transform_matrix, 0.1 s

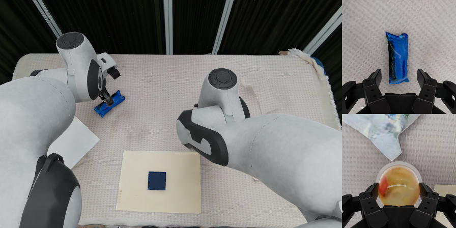R 534 -128 72, 1 0 -100, -100 -9 -1, 69. L 618 264 83, 1 1 -100, -71 -70 -1, 62. Camera 237 -20 870, 38 2 -92, 6 -100 0
right matrix: 0.085 -0.996 0.008 0.534 -0.996 -0.085 -0.005 -0.128 0.006 -0.007 -1.000 0.072; gripper: 0.069
left matrix: 0.704 -0.710 0.005 0.618 -0.710 -0.704 0.014 0.264 -0.006 -0.013 -1.000 0.083; gripper: 0.062

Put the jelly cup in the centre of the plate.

right matrix: 0.077 -0.997 -0.003 0.488 -0.997 -0.077 -0.004 -0.100 0.004 0.003 -1.000 0.100
left matrix: 0.729 -0.685 -0.003 0.627 -0.685 -0.729 0.004 0.259 -0.005 -0.001 -1.000 0.088
